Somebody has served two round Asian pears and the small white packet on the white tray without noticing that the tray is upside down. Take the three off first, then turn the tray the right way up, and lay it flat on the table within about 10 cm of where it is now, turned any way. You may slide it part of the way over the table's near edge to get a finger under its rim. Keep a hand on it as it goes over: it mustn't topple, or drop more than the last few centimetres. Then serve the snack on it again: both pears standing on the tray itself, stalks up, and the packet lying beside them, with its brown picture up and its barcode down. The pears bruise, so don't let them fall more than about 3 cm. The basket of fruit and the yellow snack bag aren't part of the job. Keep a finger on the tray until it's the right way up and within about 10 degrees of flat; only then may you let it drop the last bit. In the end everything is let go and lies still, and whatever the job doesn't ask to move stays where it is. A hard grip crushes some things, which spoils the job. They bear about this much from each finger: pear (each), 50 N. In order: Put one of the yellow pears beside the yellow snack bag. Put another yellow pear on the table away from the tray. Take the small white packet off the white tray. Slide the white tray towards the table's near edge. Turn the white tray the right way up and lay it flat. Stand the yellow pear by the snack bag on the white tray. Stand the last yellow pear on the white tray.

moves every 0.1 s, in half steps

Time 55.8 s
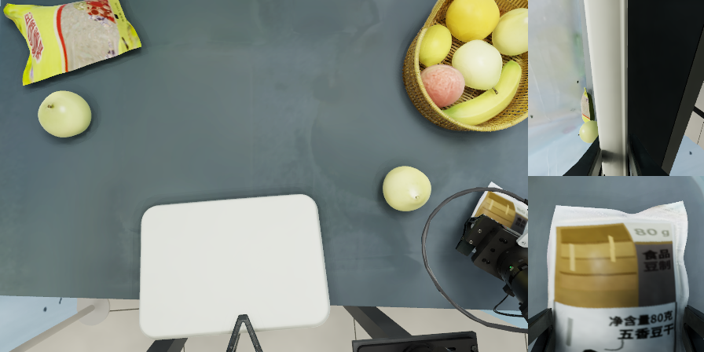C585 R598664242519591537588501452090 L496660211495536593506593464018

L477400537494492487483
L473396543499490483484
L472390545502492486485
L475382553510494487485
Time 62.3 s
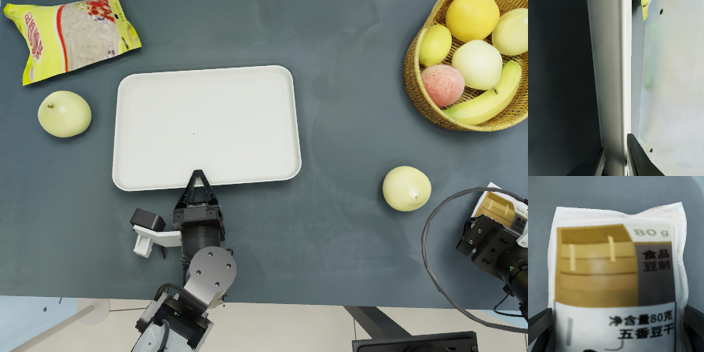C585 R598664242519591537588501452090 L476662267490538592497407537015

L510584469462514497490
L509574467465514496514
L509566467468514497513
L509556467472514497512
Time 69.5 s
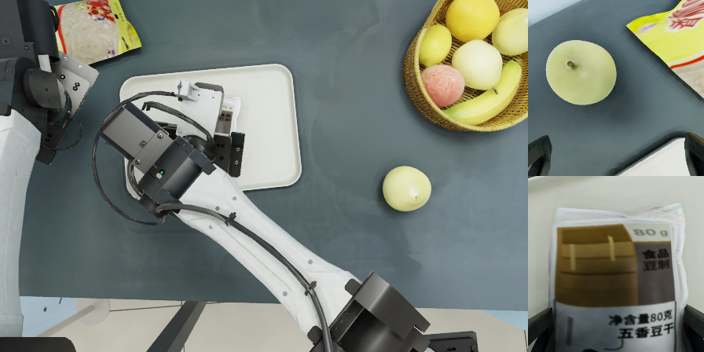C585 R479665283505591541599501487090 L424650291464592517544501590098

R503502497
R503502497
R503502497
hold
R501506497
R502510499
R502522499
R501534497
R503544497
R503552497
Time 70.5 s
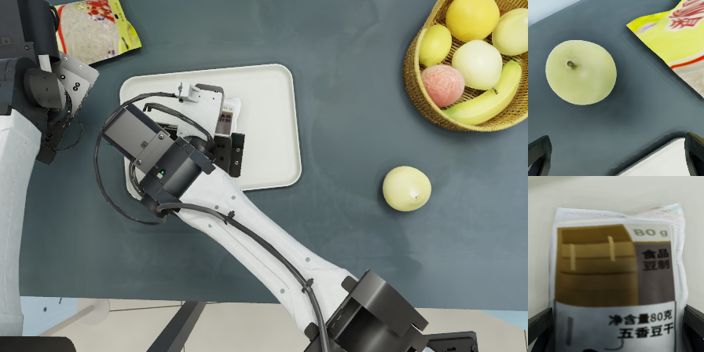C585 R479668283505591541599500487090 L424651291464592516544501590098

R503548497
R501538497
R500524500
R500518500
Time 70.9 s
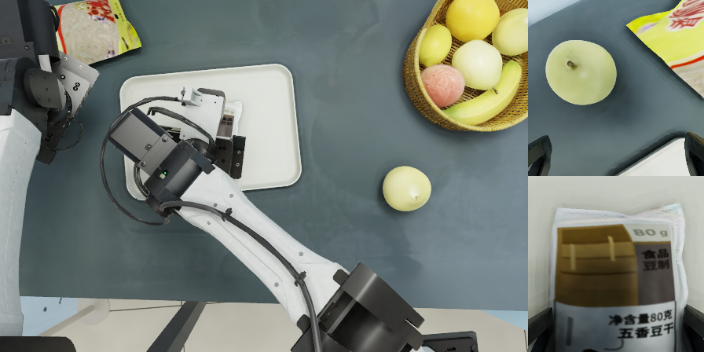C585 R479672283506591541599500487090 L424651291464592516544501590098

R502514499501500502514
R501514497498500501509
R503502497498500501506 L495502498502500505500
R505490496 L489506496504500509500
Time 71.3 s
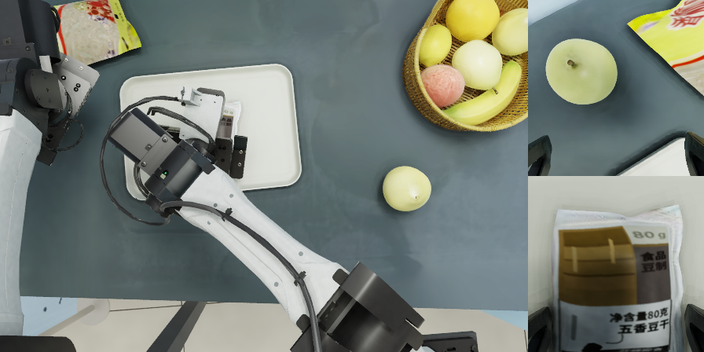C585 R479672283505591541599500487097 L424652290464592515544502590098

R515466489500502500500 L474514492511500519500
R524442480501504497500 L461508496521498532500
R546432466505510496500 L452494501528500538500
R568426452506514495500 L448468517538500542500
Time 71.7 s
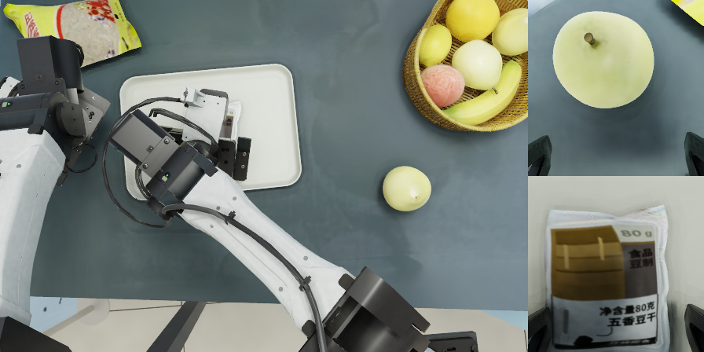C585 R482669281508591541599498485097 L421664283456589512544510589098

R573428448509516496500 L447450528542500540500
R576440449511518495500 L450450531541500539500
R577452448511520495500 L452456530539500538500
R585462445511522495500 L452460526538498536500
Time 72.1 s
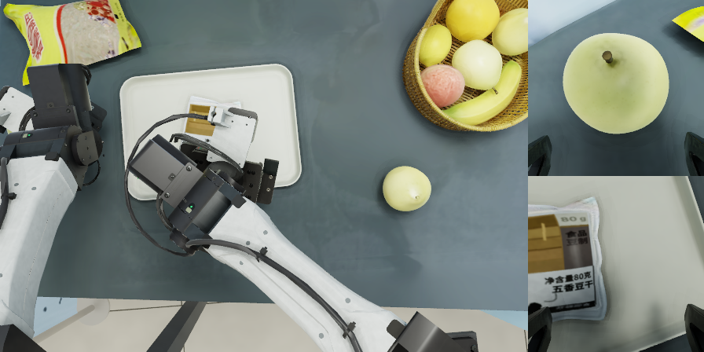C585 R494663273515589543597494478097 L416667283444580521545509589098

R560466462510516498500 L461452526534498527500
R557462466513516499500 L461450531532496523500
R562464463514518498500 L456452535530496519500
R578466450515520495500 L454466529528496518500
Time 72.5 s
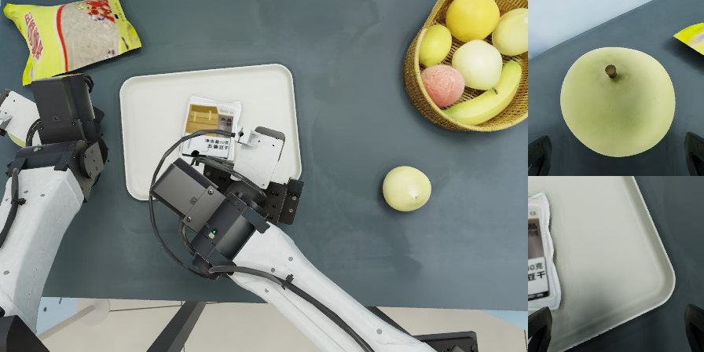C585 R504661267521587545595491471097 L413668284439575527546506589098

R557466466515516500500 L461468522522496514500
R560464467517518499500 L464478523518496512500
R570468465516518497500 L466488526516496511500
R584472454517520494500 L462500523513496510500
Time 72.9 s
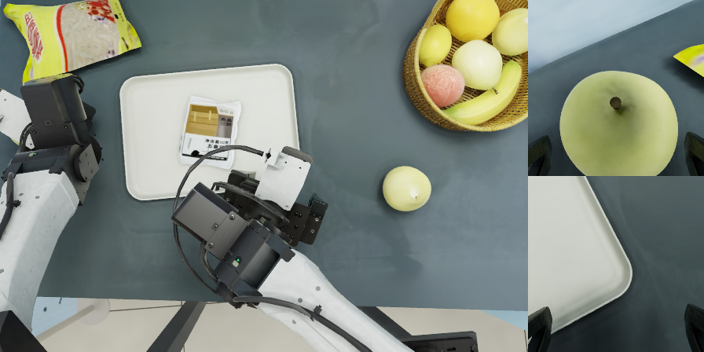C585 R513659261527583549593491464097 L409668286437572530546503589098

R591468453520522496500 L467506519510496509500
R592468455522522495500 L472500517510496507500
R594472456523522492500 L477494517511496506500
R597474457524522489500 L481488515511498506500
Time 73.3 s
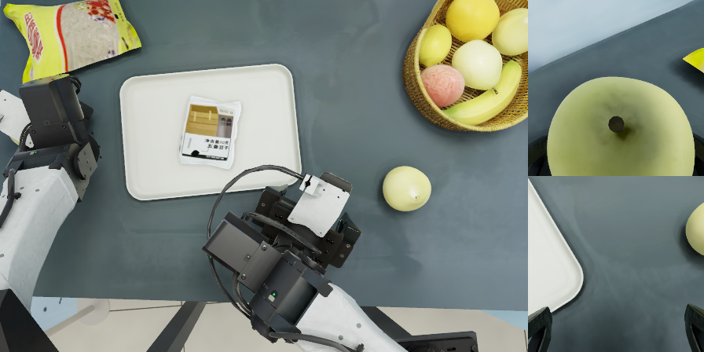C585 R525656255533578553589493455097 L407671287436571530545503589098

R601476457524522489500 L482486514511496506500
R600478460524522489500 L483486512509496505500
R605478464526522489500 L487486510509496505495
R606480468527522488500 L486486508509496505495
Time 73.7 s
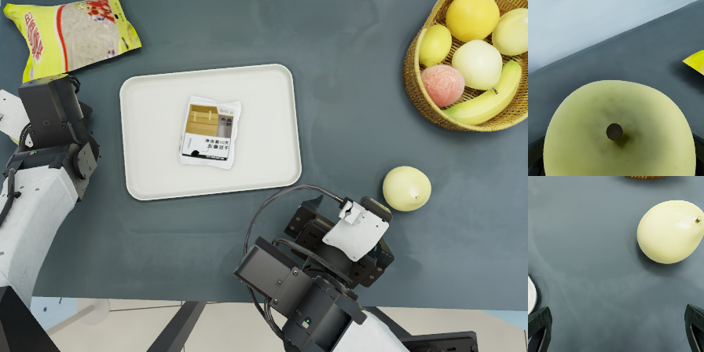C585 R538655250541570558584495447097 L407671287436571530545503589095

R599482471527520486500 L485484511509496505490
R600486475529520487500 L486486508508496503490
R602488479531518486500 L489488505506498504490
R589490482526516489500 L494490505503498503490
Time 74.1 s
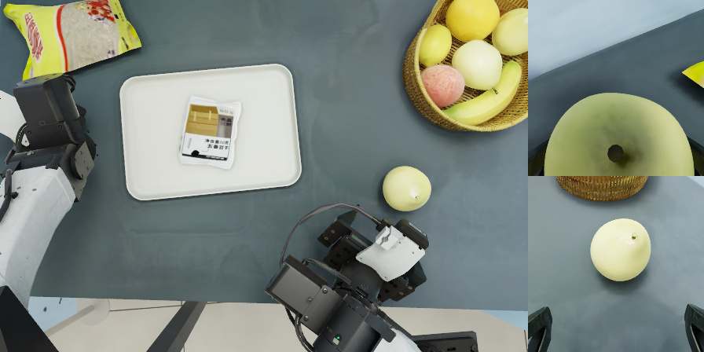C585 R551655246550560562580495440097 L405670288435569532544501590081

R568490491525514493500 L497492503503500503490
R551492497524510496500 L498494501501500502490
R540496495519508498500 L498496501501500502495
R527492497513506501500 L498496501501500502495
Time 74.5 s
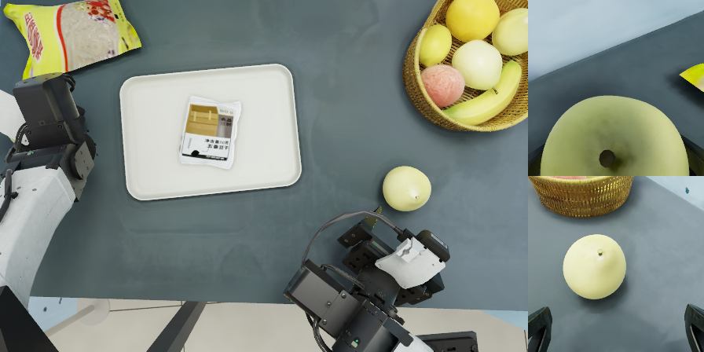C585 R557655245554554565578498437097 L405670288435569532544501590078

R515490500512506501500 L498496501501500502495
R517492499509504500500 L498496501501500502505
R516494497506504499500 L498484501501502502500
R516494497504504500500 L498472501501506502500
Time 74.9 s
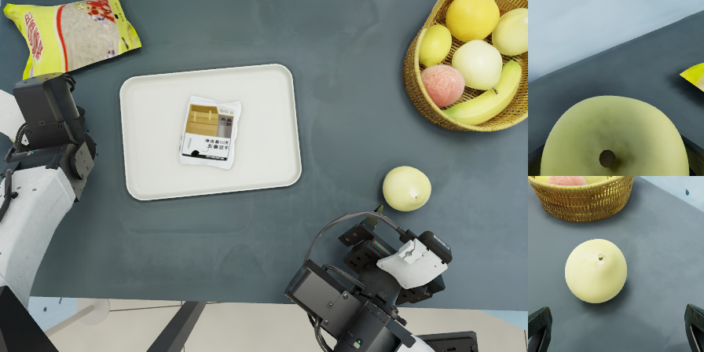C585 R558654245554553566577500436097 L405670288435569532545502589078

R514496496 L500456500503510501500
R509496496 L501444502502514499500
R507500497 L502434504505514498500
R505500498 L506430508507514497500
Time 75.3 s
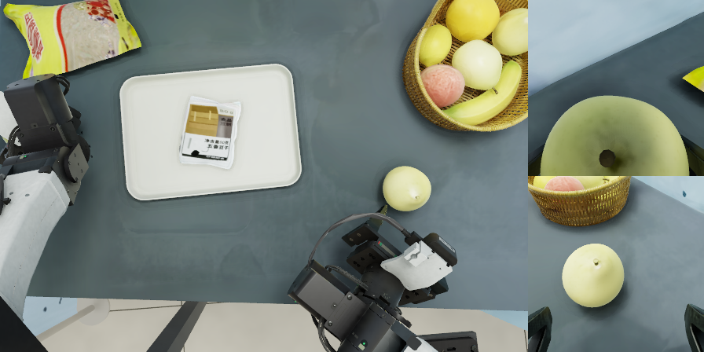C585 R559654245554552566576502436097 L404667287435568532548505588078

R505500498 L510434509507514497500
R501500497 L512448508506514495500
L512452508506512495500
L511452506506512495500
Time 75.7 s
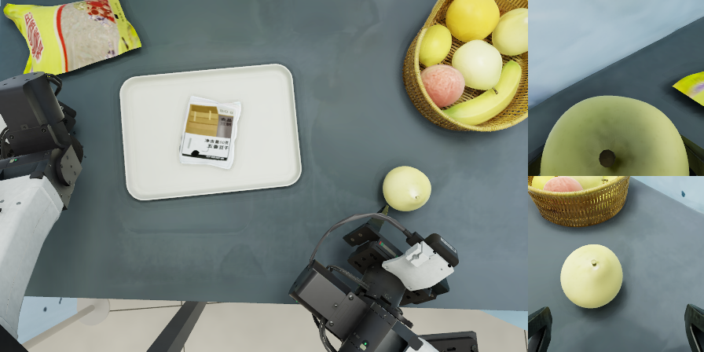C585 R559654245554552566576502435097 L404664288435568535551505586078

L511450506508512494500
L512446508508512494500
L512452508508510494500
L511458506508510494500
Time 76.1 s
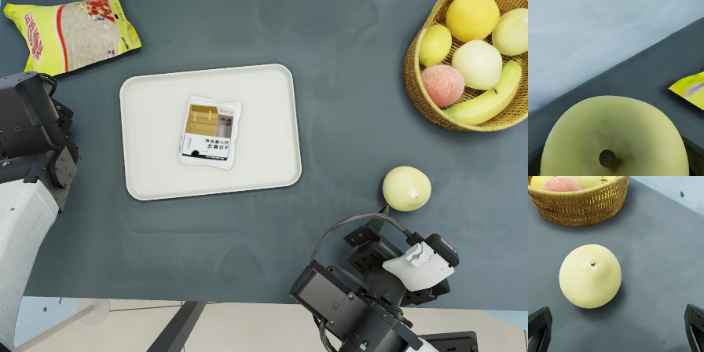C585 R560654245555552566576502435097 L404661288436568536553505584078

L512464508508508494500
L512464508508506494500
L512462508508506494500
L510462509508506494500
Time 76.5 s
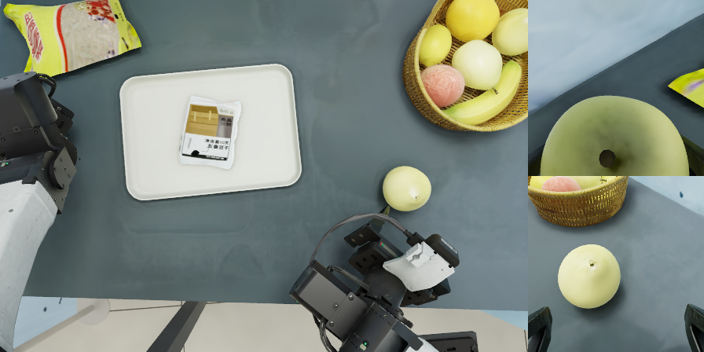C585 R560654245555552566576501435097 L404661288438569537555505584078

L509464509509506496500
L506474508507504497500
L503490507
L500500504
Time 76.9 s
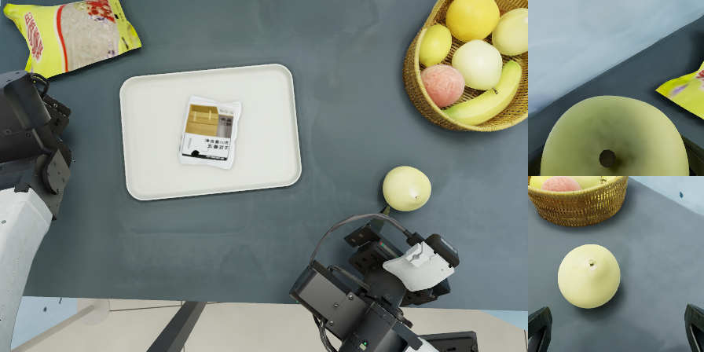C585 R560654245555552565576501435097 L405657288440569540556501583078

hold
L497498503
L498498505
L498498505
L498498505
L498498505
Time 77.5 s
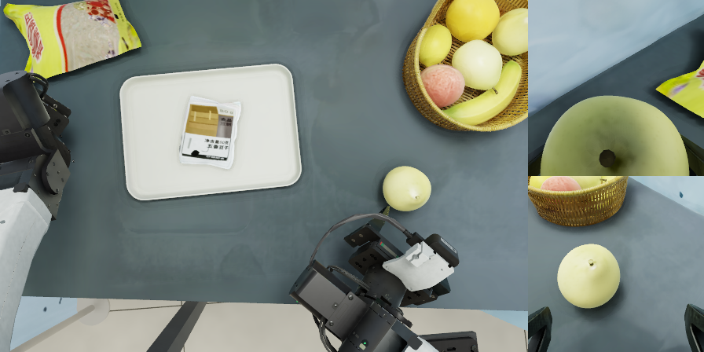C585 R560654245555552565576501435097 L405657288440569540556501583078

L500498504
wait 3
L500504500
R499504512 L511502500500502500500
R498508521 L522498501500506500500
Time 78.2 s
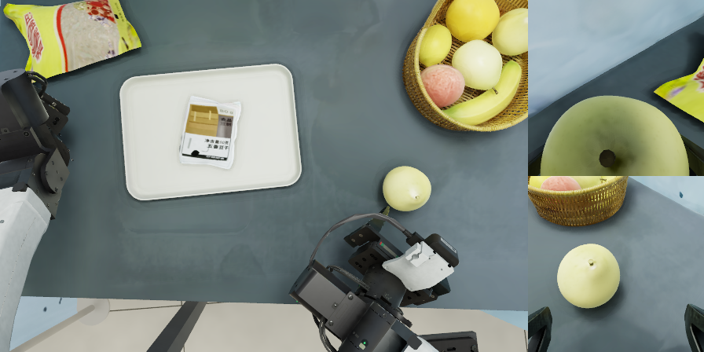C585 R560654245555552565576500435097 L405656289440569541556500583078

R495520544 L551492501500516500500
R494528564 L574486500500524500500
R490526557 L572486499500522500500
R491528552503494503500 L583486496500526500500
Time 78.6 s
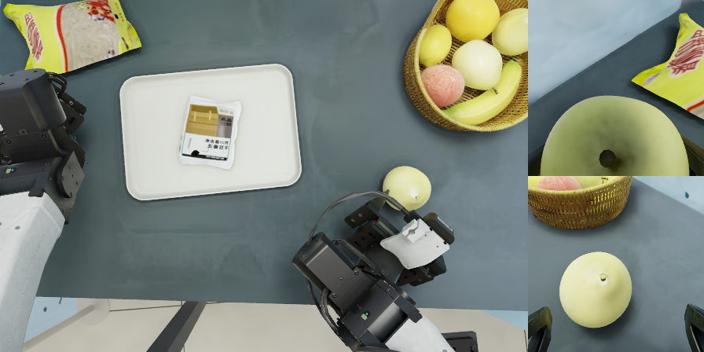C585 R560657252557552564575499433097 L413654291443568546563500578078

R495530548503494503500 L584492491500526500500
R503534547503494503500 L588500487497528499500
R508538542502494504500 L599504491497532499500
R507536541504494505500 L600504493499532498500
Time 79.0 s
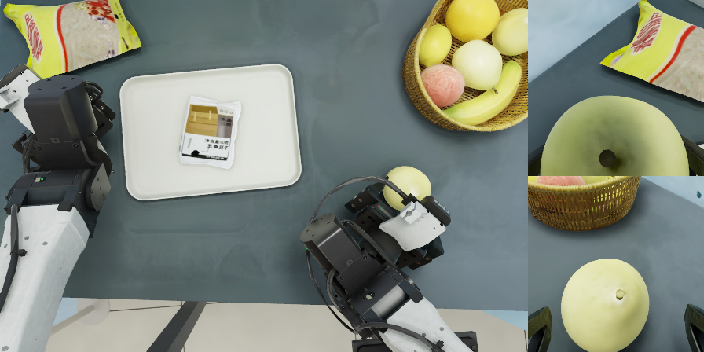C585 R563662257558551564575498433097 L425653291449568553573502568078

R506534539504494505500 L594508491499532498500
R504528533505494506500 L595512493501532497500
R500522530505494506500 L595516497504532498500
R497514523505494506500 L581512499505528498500
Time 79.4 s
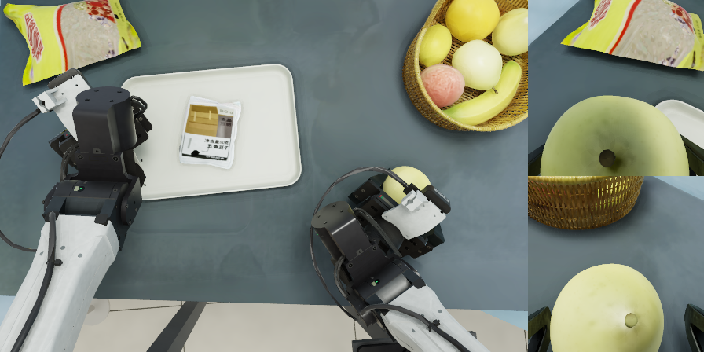C585 R565666261558551564575498434097 L439656290458570558582503557078

R497510517505494506500 L583514500507528497500
R496508511503494507500 L586516501507528497500
R496508506502496505500 L568512500507522497500
R498506505502496505495 L557512501507520497500
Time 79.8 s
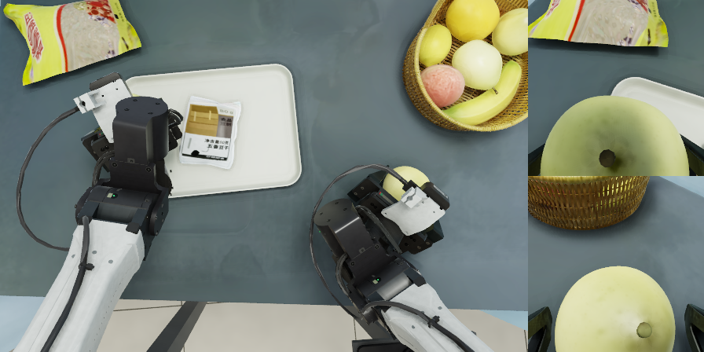C585 R564666262557551565576499435096 L450658291465570563589503546078

R498506505502498505495 L541512499507516497500
R497504503502498504490 L531522497505512498500
R497500503503498503490 L526528495503510497500
R499500503501498502490 L521542497503506497500
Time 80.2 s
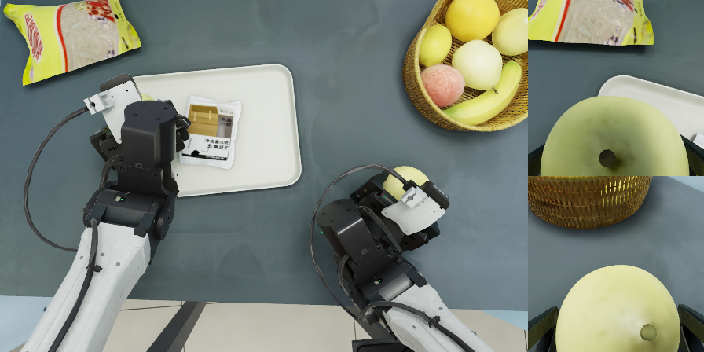C585 R564667262555551566577500436084 L452658291468568565590501543078

R498500501501500502490 L515560495501506497500
R499498503501500502490 L515572493
R499498503503500501490 L516576491
R500498500502502499490 L515560493
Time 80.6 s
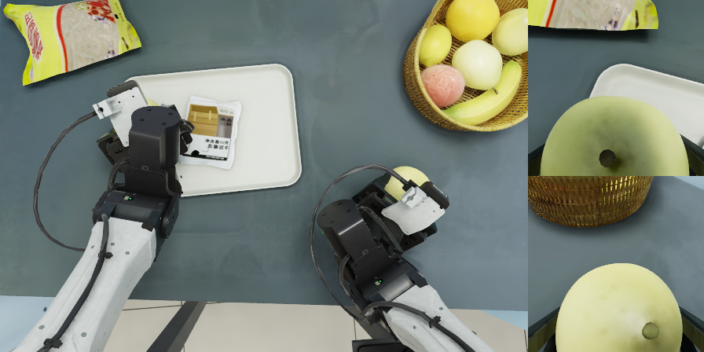C585 R564667263555552566577500436075 L452665291468569565590502543078

R500498500502502499495 L515544495503506497500
R500486500502498499495 L515532495503504497500
R500474500502494499495 L515528493
R500446500502486499505 L514528492
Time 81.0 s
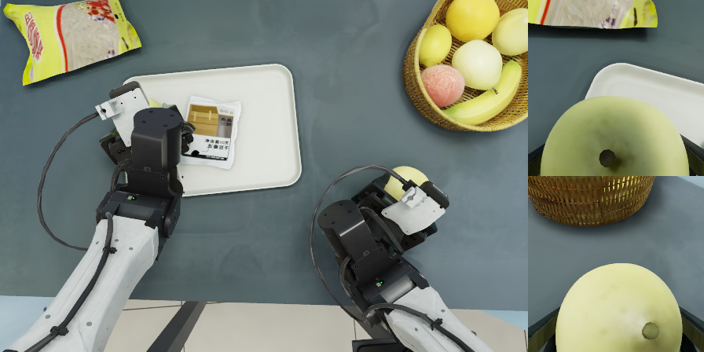C585 R563666263553552567578501438075 L453667292468568566590501543078

R503420501502478499500 L513528490
R504420500503480497500 L513528490
R504438498499482492500 L512526488
R504474494493488490500 L509516491499504498521
